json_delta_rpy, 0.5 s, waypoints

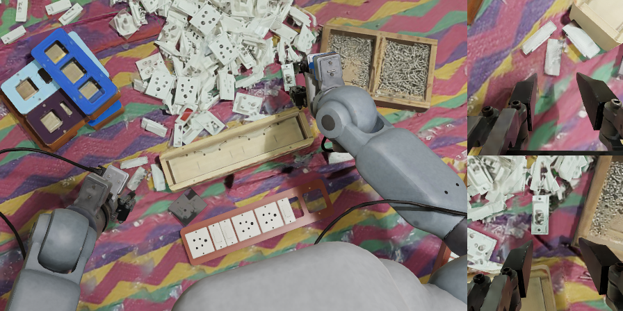R 448 -227 91, 44 -1 -90, -7 -100 -3, 45. L 346 181 89, 34 -28 -90, -68 -74 -3, 37. Camera 100 25 1450, 18 -5 -98, -27 -96 0

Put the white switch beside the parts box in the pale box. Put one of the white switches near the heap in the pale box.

{"right": {"position": {"x": 32.0, "y": 19.0, "z": -35.2}, "rotation": {"roll": -1.0, "pitch": 5.9, "yaw": -3.5}, "grip": 0.44}, "left": {"position": {"x": 13.2, "y": -4.7, "z": -33.3}, "rotation": {"roll": 2.7, "pitch": 5.6, "yaw": -6.4}, "grip": 0.36}}
